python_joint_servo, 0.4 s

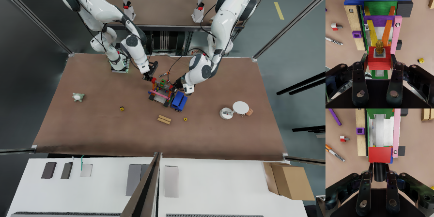R joints 53 -5 -5 -127 7 132 -20, 353 -91 283, 3 19 -98, 91 -41 -5, 24. L joints -54 8 21 -113 -40 119 -79, 439 96 290, -20 -44 -87, 91 -42 0, 41. Camera 877 25 1053, -31 0 -95, -2 100 0
right.servo_j([0.929, -0.084, -0.081, -2.212, 0.121, 2.307, -0.353])
right.gripper.move(0.024)
left.servo_j([-0.941, 0.131, 0.374, -1.964, -0.692, 2.072, -1.377])
left.gripper.move(0.041)

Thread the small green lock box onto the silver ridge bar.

right.servo_j([0.929, -0.095, -0.077, -2.228, 0.103, 2.316, -0.335])
right.gripper.move(0.000)
left.servo_j([-0.936, 0.125, 0.365, -1.974, -0.701, 2.083, -1.373])
left.gripper.move(0.061)
